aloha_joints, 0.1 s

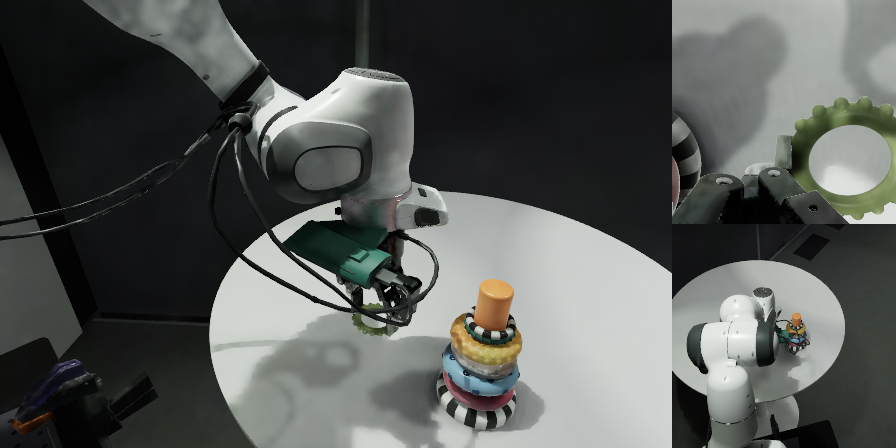R joints -8 23 -10 -122 7 145 -24, 548 -183 84, 1 1 -100, -2 100 1, 62. Camera 193 -489 500, 60 64 -48, 72 -69 -3
[-0.139, 0.401, -0.183, -2.128, 0.123, 2.530, -0.412, 0.71]

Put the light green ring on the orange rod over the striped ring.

[-0.131, 0.298, -0.209, -2.102, 0.080, 2.398, -0.392, 0.48]
